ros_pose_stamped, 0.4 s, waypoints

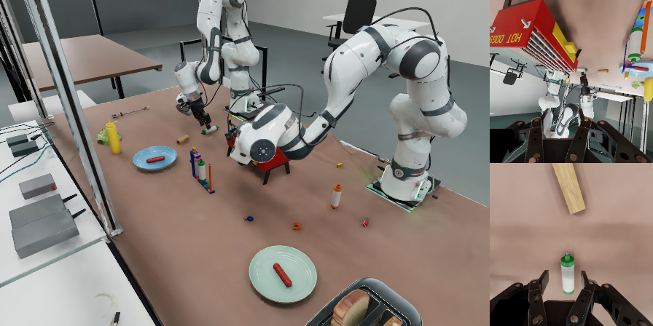R 330 -412 49, -28 8 -96, 1 -100 -8, 59. L 482 85 286, -45 -85 -26, 89 -39 -24, 49. Camera 1126 908 806, -53 -65 -55, -78 63 0
right_pose: {position: {x: 0.3303, y: -0.4115, z: 0.0492}, orientation: {x: -0.989, y: -0.011, z: 0.142, w: 0.040}}
right_gripper: {position: 0.0586}
left_pose: {position: {x: 0.4822, y: 0.0846, z: 0.2856}, orientation: {x: 0.623, y: 0.494, z: -0.555, w: 0.244}}
left_gripper: {position: 0.0485}

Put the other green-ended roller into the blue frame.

right_pose: {position: {x: 0.3258, y: -0.4138, z: 0.0354}, orientation: {x: -0.990, y: -0.025, z: 0.133, w: 0.044}}
right_gripper: {position: 0.0582}
left_pose: {position: {x: 0.4816, y: 0.0847, z: 0.2860}, orientation: {x: 0.623, y: 0.493, z: -0.556, w: 0.244}}
left_gripper: {position: 0.0482}
